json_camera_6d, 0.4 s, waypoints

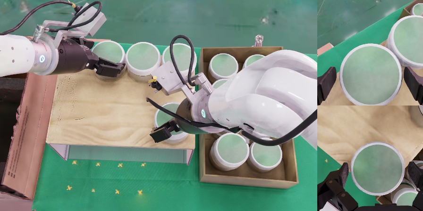R 31 31 787, -23 9 97, 78 -57 25, 96. L -125 -124 851, 38 -13 92, 79 56 -24, 96. Camera 969, 0 -39 -92
{"right": {"position": [0.031, 0.031, 0.787], "rotation": [-0.577, -0.815, -0.060, 0.782, -0.572, 0.246], "gripper": 0.096}, "left": {"position": [-0.125, -0.124, 0.851], "rotation": [0.484, -0.815, -0.318, 0.790, 0.563, -0.241], "gripper": 0.096}}

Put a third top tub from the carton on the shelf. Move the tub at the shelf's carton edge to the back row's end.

{"right": {"position": [0.056, 0.031, 0.757], "rotation": [-0.573, -0.818, -0.057, 0.786, -0.568, 0.244], "gripper": 0.096}, "left": {"position": [-0.119, -0.119, 0.805], "rotation": [0.485, -0.816, -0.315, 0.790, 0.563, -0.241], "gripper": 0.096}}
